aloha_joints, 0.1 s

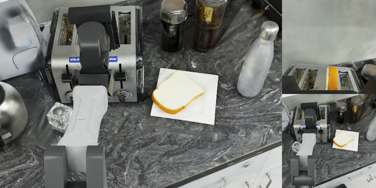R joints -30 101 82 17 -2 -4, 490 -280 240, 88 -47 -4, -47 -88 7, 43. Camera -192 -15 905, 53 -29 -79, -50 -87 -1
[-0.523, 1.771, 1.431, 0.294, -0.029, -0.071, 0.58]

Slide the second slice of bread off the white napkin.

[-0.521, 1.797, 1.436, 0.289, -0.018, -0.095, 0.57]
